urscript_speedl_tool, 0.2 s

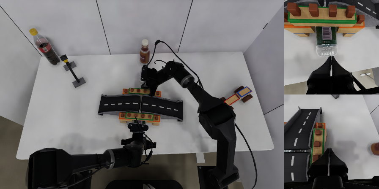R 8 783 416, -58 81 4, 8 1 100, 0. L -7 810 162, 10 90 42, 99 -6 -11, 0. Camera 852, 0 90 43, 100 0 0

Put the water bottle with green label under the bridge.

speedl(in_tool([0.005, 0.007, -0.001, 0.00, 0.00, 0.00]), a=5) # right
rq_move(255) # right
speedl(in_tool([0.050, 0.001, 0.021, 0.00, 0.14, -0.03]), a=5) # left
rq_move(255) # left
